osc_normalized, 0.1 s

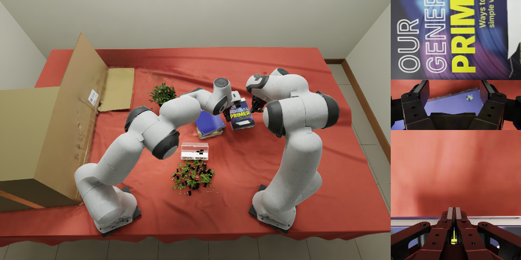R 541 -366 110, -2 22 -98, -98 -18 -2, 1. L 508 -201 103, 5 -21 -98, -98 -19 -1, 60. Camera -186 8 1181, 48 -1 -88, -2 -100 1

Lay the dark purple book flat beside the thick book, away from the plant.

[0.001, -0.047, -0.050, -0.005, -0.004, 0.005, 0.99, -0.003, -0.048, -0.052, -0.010, -0.005, 0.012, -0.41]
